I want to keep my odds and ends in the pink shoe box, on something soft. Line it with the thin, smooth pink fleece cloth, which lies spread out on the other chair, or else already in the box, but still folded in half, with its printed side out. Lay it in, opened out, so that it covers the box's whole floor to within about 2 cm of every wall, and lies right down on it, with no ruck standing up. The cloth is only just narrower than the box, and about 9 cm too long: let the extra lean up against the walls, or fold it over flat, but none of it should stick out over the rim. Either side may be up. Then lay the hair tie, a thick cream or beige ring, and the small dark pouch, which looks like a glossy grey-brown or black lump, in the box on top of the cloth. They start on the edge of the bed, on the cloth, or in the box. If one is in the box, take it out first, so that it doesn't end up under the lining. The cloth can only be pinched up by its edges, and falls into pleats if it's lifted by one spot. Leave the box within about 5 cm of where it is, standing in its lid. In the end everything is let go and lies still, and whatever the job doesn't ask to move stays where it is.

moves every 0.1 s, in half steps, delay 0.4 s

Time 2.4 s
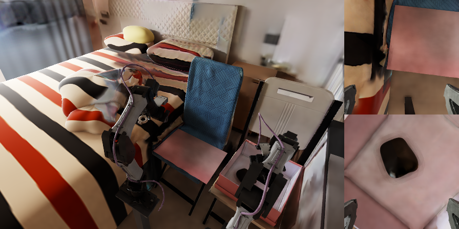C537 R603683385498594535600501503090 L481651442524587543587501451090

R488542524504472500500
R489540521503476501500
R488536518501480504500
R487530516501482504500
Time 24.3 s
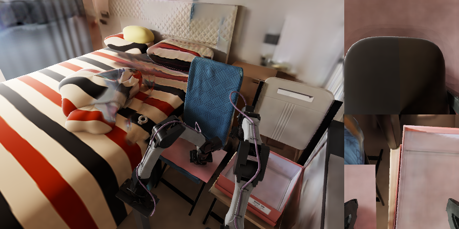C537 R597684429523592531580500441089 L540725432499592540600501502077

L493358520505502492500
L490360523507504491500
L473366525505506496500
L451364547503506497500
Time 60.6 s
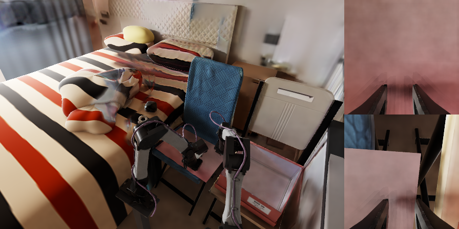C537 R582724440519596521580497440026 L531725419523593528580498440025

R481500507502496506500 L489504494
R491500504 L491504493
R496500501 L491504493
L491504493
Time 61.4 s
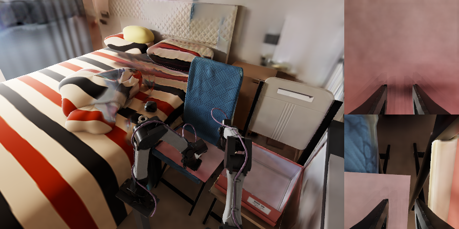C537 R583719443522594527580498440026 L530725419522593528580499440025

L491504493
R503510492500508500500 L491502493
R507518484500514500500 L491502493
R507518484498514501500 L491502493
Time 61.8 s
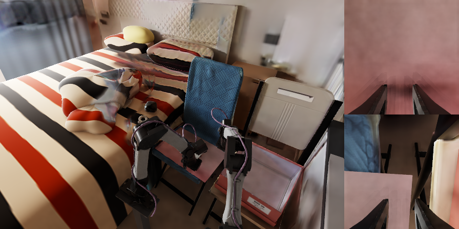C537 R583719444521594528580499441026 L530725419522593528580499440025

R506526483497512499500 L491504493
R506528487497508499500 L491502493
R505534485497506497500 L491502493
R505530485495506498500 L491504493
R506530487495506498500 L491504493
R506532487495506498500 L493502492
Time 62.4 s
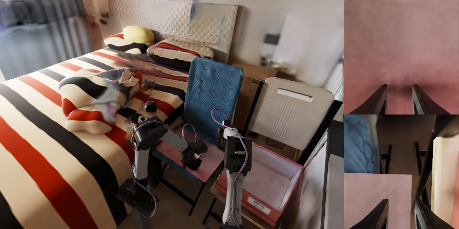C537 R583720443521594528578501438026 L530725419522594528580499440025

R506538487495504498500 L493502492
R505544485495504498500 L493504492
R504542483492504497500 L491502493
R504538483492504497500 L493504492
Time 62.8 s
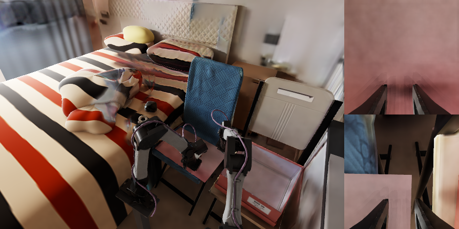C537 R583721443522593528578501437026 L530725419522594528580499440025

R505534485493504498500 L493502492
R506534483493504498500 L493502494
R504534481491504499500 L493502492
R504536481491504499500 L493504492
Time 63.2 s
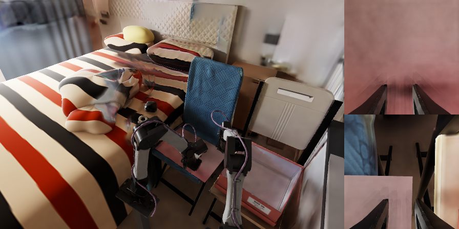C537 R583722443522593529578502437026 L530725419522594528580499440025

R502530484491504499500 L493502492
R503528486493502498500 L493502492
R502524489493502498500 L493502494
R501518491 L493502492
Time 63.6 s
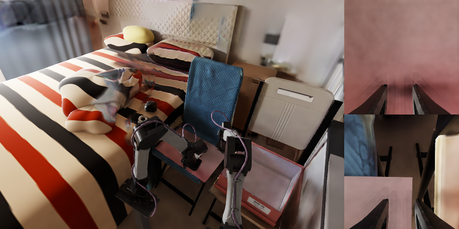C537 R583723443522593530577502437026 L530725419522594528580499440025

R499508498 L493502492
L493504492
L493502492
L493504492
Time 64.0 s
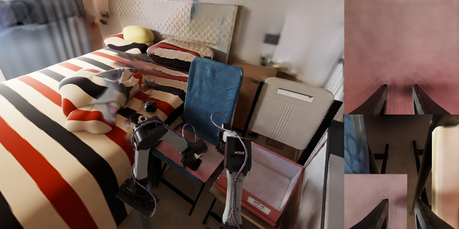C537 R583726442523594527577499436026 L530725419522594528580499440025

R501498502500500500485 L493502494
R501498502500500500485 L493504492
R501498502500500500492 L493502492
L493502494
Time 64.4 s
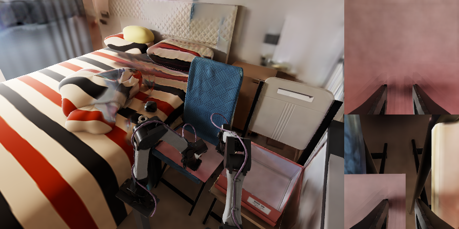C537 R583726441524594526576499435026 L530725419522594528580499440025

L493504492
L493502492
R501498502500500500488 L493502492
R501498502500500500488 L493502494
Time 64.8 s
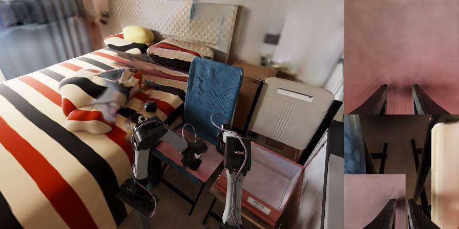C537 R584727441524594526576498435012 L530725419522594528580499440025

R501498502502500499493 L493502494
R499498503502500499493 L493504492
R501498502502500499493 L493502492
L493502492
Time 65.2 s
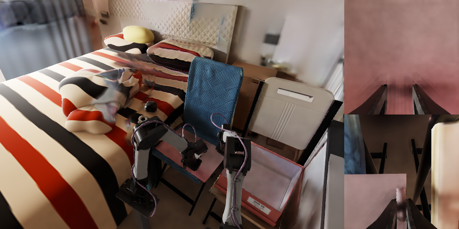C537 R584726441524594525576498435008 L530725419522594528580499440025

L493504492
L493504492
L493502492
L493502492
L493504492
L493502492
L493502492
L493502492
L493504492
L493504492
L493480494
L493454494
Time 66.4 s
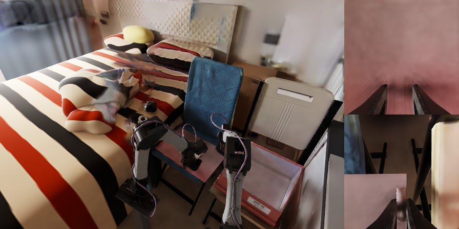C537 R583727441524594525576498435008 L530725419522594528580499440025

L495432493
L513410501
L555416487502504484500
R497500497 L580434467503504480500
R496500495 L592456450503506480500
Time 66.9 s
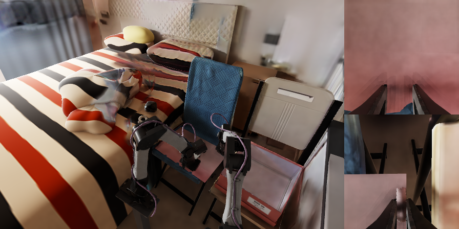C537 R584727442524594526576498435008 L526725417516595526580503440025

R496500495 L599466440502506478500
R498500494 L598472449502502478500
R499500496 L593472458502500478500
R499500496 L587470464501498476500
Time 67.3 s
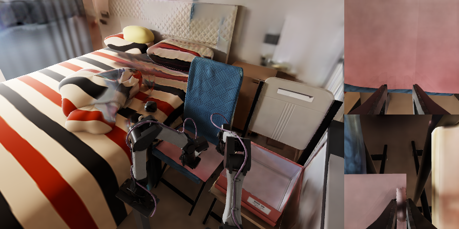C537 R584727442524593526576498435008 L526717414513596524579504439025

R497498497 L577470477501498476500
R497498497 L570476482502498478500
L567484485502500478500
L566486483502502478500
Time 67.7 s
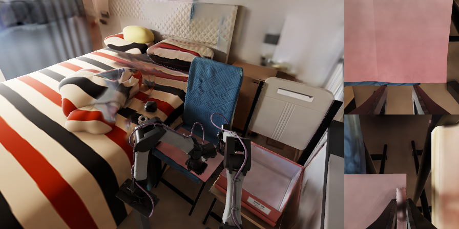C537 R584727442524593526576498435008 L534717405514596522577503436025

L569484484504502477500
L570484486503502475500
L572484487503502475500
L572482487503500473500
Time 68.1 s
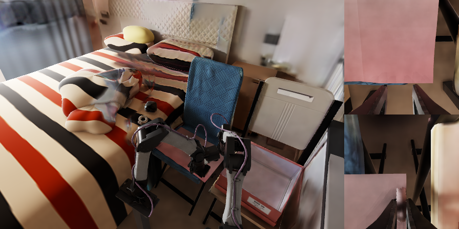C537 R584727441524594525576498435008 L536718402514597521577503437025

L572480487503500473500
L569476491503500473500
L566474494503502473500
L565472496503502475500
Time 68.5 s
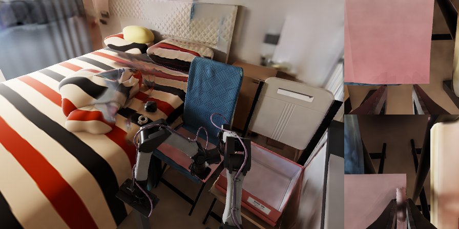C537 R584727441524594525576498435008 L537721400514597521577503436025

L562472495503502475500
L562472495503502475500
L562472495503502475500
L556474496502502478500
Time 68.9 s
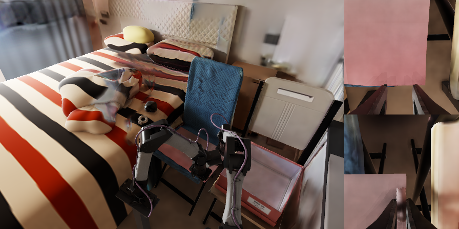C537 R584727441524594525576498435008 L538721399514597521577502437025

L540480499502500482500
L523490500500500489500
L511496500
L504498499
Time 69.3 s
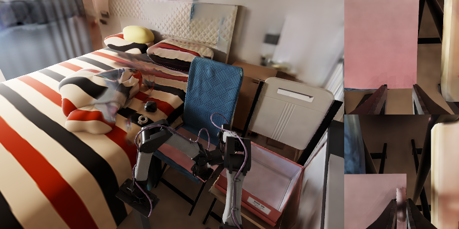C537 R584727441524594525576498435008 L541720399518596522577500436025

hold
hold
hold
L499510498
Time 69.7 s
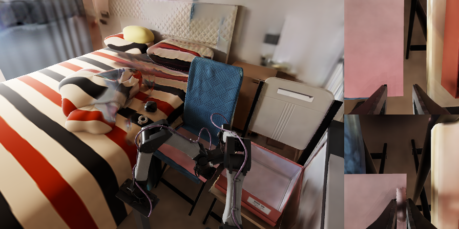C537 R584726441524594526576498435008 L546718399525594523577495436025

L499518498
L499518498
L495526498
L490530497
L490534497
L486538497498500507500
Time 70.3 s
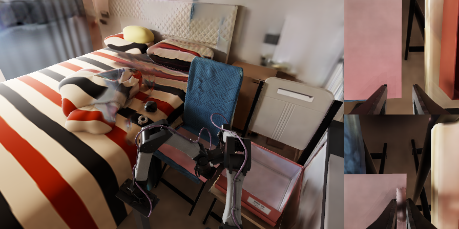C537 R584726441524594526576498435008 L547718399526594523577494436025

L486538497498500507500
L486536497
L486530497
L486524497
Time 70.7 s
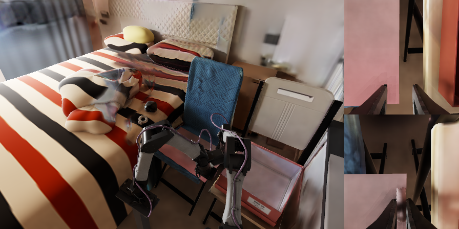C537 R584726441524594526576498435008 L548720399527593523577494436025

L484520498
L483518496
L481520496
L486516497
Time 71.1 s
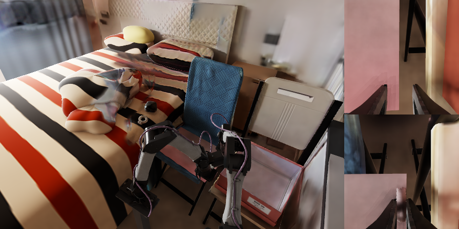C537 R584726441524594526576498435008 L548723400526594523577494436025

L490510497
L497504499
hold
hold
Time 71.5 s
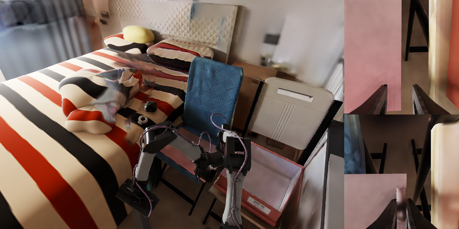C537 R584726441524594526576498435008 L547724399525594523577495436025

hold
L500500500500500500485
L500500500500500500485
L500500500500500500492
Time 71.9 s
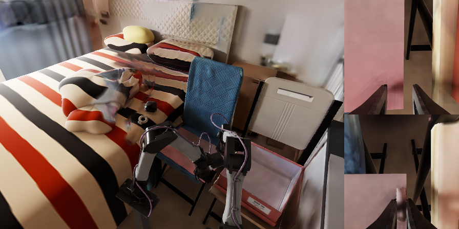C537 R584726441524594526576498435008 L547725399524594523577495436025

hold
hold
hold
L500500500500500500489
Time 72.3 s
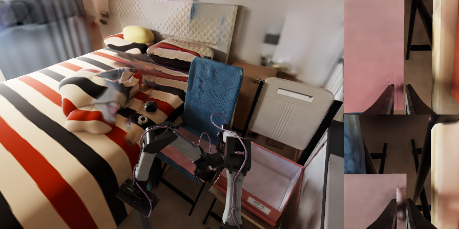C537 R584726441524594526576498435008 L547725399524594523577495436011

L500500500500500500489
L500500500500500500492
L498500501500500500492
L498500501500500500492
hold
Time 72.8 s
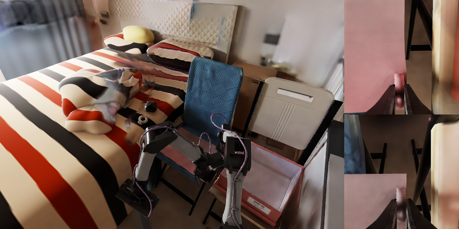C537 R584726441524594526576498435008 L547725399524594523577495436009

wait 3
R497474503502498499493 L493470503500500496492
R492446507504498499493 L486440508499502492492
R487420511506500500493 L480414514499502487492
R486398518511502500493 L479396517501502487492
R483394522515502501493 L473400523505502490492
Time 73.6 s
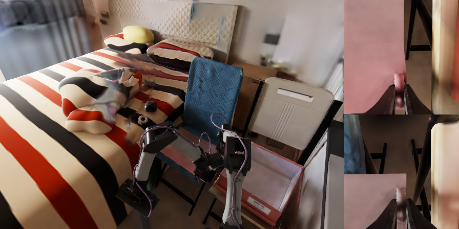C537 R584726441524594525576498435008 L547725399525594523577495436009

R479398519514504503493 L470408522505504496492
R479408517515504505493 L467412521508506499492
R479410519517506506493 L468406523510506498492
R482410520523506508493 L469402525513506501492
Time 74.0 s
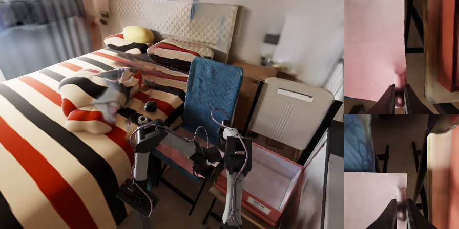C537 R583717442524593528576500435008 L545714400532592522576490436009

R481406522526508511493 L468400529519506504492
R478404528532508516493 L469400531522506507492
R475406531535508519493 L465402533527506509492
R474408532538508520493 L464402533530508510492
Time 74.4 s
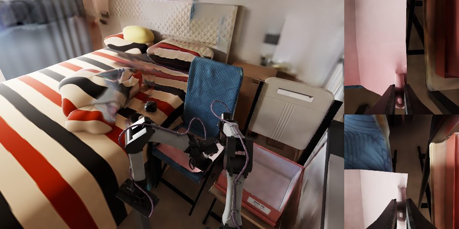C537 R580704444523592533575506434008 L541703402534591524575490434009

R473410536540510521493 L462398536532510511492
R473416536540510521493 L463398538533510513492
R474422538540512521493 L463396538535512512492
R472424539538512522493 L462398536535512512492
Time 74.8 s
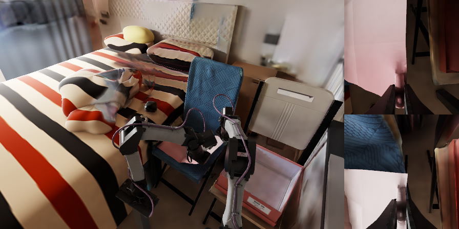C537 R577692445519588543571518432008 L537691406531590531573499432009

R472424539538512522493 L461396537535514512492
R473420540538514520493 L461394538535516512492
R475418540538516520493 L460394541537518513492
R475418540537518518493 L461396543539518513492
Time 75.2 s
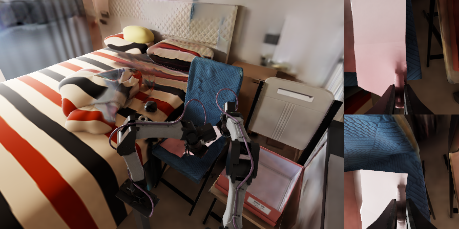C537 R575679448514582556565535432008 L533680410525587542570513430009

R476416539538518515493 L463398542541520512492
R478412536538520515493 L463400544541520512492
R482410532537520513493 L464400546541518512492
R486408529535520512493 L466398545541518512492
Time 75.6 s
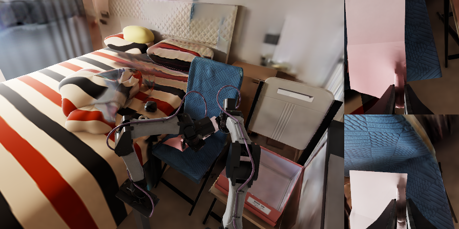C537 R571670450511575565556549434008 L527670414521583552563529428009

R487408527535520512493 L465398543541518512492
R487404522535520512493 L463398542542518514492
R489398517535522512493 L462398540542518514492
R492392514534522510493 L464396540542518514492
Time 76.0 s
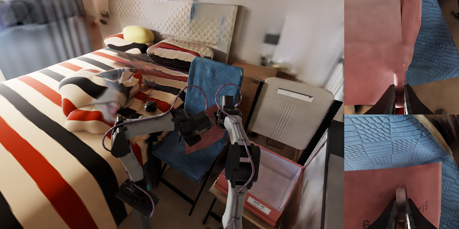C537 R568663453512568572547560436008 L523662418519577561553543428009

R495390510534522510493 L465394542541518512492
R496396506531524509493 L467390543540520510492
R496402501530524510493 L469390542541520508492
R497404499527526509493 L470390539541522508492
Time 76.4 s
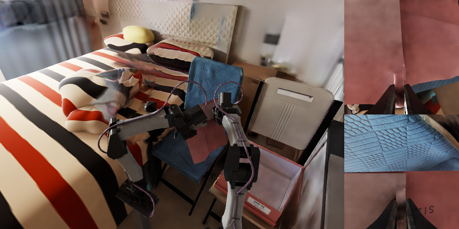C537 R566653455516560579536571439008 L518651423520568571539561431009

R499406492525526510493 L474390538541522508492
R505406485524528508493 L478388536541524506492
R508414482524530508493 L483388534538526505492
R513416472522530507493 L487382528537530503492
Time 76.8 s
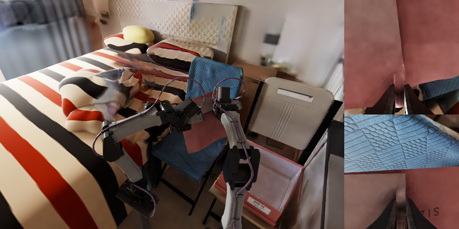C537 R564641455521551583526579445008 L514641428522559578526573437009

R514410465523530508493 L492376524539532502492
R516400453524532508493 L496372519539534500492
R518396442526532507493 L499370513539534500492
R518400431524532506493 L505372507538534498492
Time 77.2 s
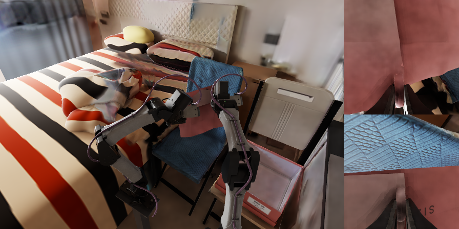C537 R564630454529543585516586451008 L510631434527549583514583447009

R521406426522532507493 L510374503538534498492
R519434448517524504493 L508404499529526497492
R514464469510516503493 L506430500521516494492
R509490490502510499493 L504454499515510494492
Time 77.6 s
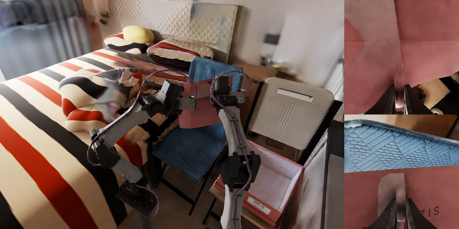C537 R565617448539535585506591459008 L509618438536539584503590457009

R504500500499506498493 L500460500512504493492
R503498503 L496460501512502491492
R502498506 L494458502511500489492
R500496506 L494462500509500490492
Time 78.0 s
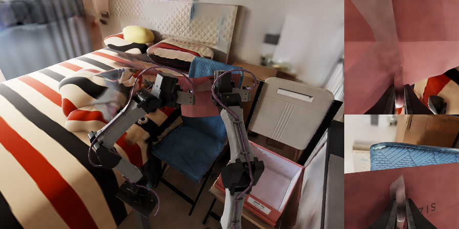C537 R567606440547530583500594467008 L510609438546532583496594466009

R498500507 L496468500507500491492
R499506509 L497482499504500494492
R500512511 L497494499
R499512509 L497498497
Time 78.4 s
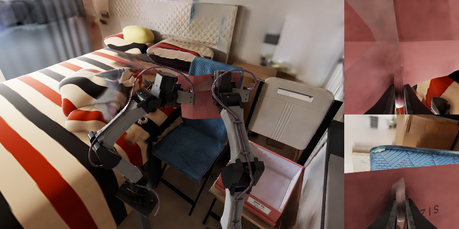C537 R567606439548529583499594467008 L510608438547530583496595468009

R498506505 L497500497
L497502497
hold
hold
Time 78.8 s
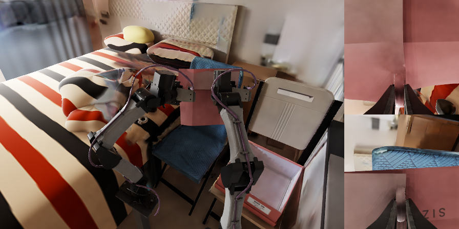C537 R568605439549529582499595467008 L510604438548526584499596470009

hold
L500504500
L500506500
L501506502
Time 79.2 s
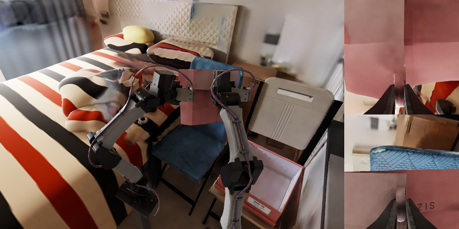C537 R567606440549529582500594466008 L510604438548526584500596471009

L501506502
L501506502
L501504502
L500506500
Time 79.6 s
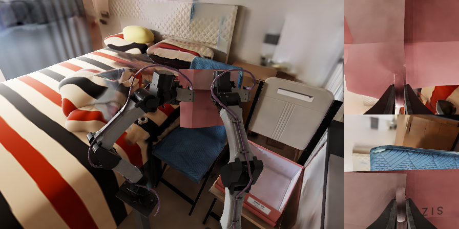C537 R567606440549529582500594466008 L510604438549526584500596471009

L500504500
L501504502
hold
hold
